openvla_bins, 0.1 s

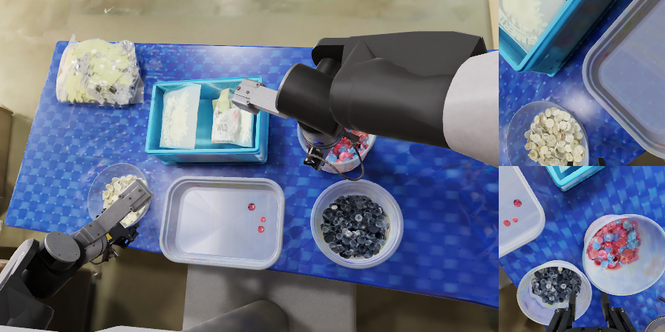R 133 -25 677, 25 20 95, 52 -85 4, 31. L -267 122 853, 14 -10 99, 68 73 -2, 32. Camera 869, -22 -25 -94

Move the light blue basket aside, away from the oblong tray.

125 126 132 128 124 128 116 128 128 128 128 128 128 116
